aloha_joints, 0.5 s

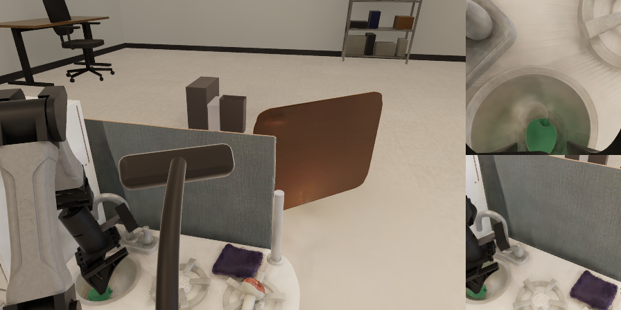R joints 33 125 59 -26 18 76, 266 156 5, 14 -28 -95, -69 -71 11, 63. Camera -190 -291 616, 86 23 -45, 25 -97 0
[0.570, 2.189, 1.038, -0.457, 0.319, 1.332, 0.85]

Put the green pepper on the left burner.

[0.568, 2.278, 1.015, -0.320, 0.285, 1.301, 0.84]
